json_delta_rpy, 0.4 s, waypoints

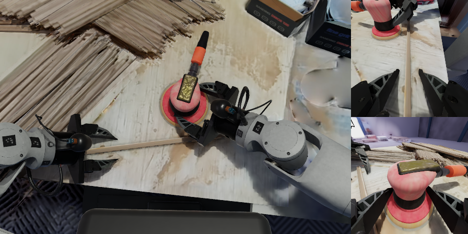R 321 -21 34, 46 76 -46, 86 -52 0, 81. L 208 144 12, 11 -70 -71, -99 -16 0, 51. Camera 110 -3 815, 21 1 -98, 3 -100 0

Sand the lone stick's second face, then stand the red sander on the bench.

{"right": {"position": {"x": -36.2, "y": -65.1, "z": 26.9}, "rotation": {"roll": -2.8, "pitch": 1.0, "yaw": 5.3}, "grip": 1.00}, "left": {"position": {"x": 21.4, "y": -30.2, "z": 59.0}, "rotation": {"roll": -0.9, "pitch": -0.6, "yaw": 4.2}, "grip": 1.00}}
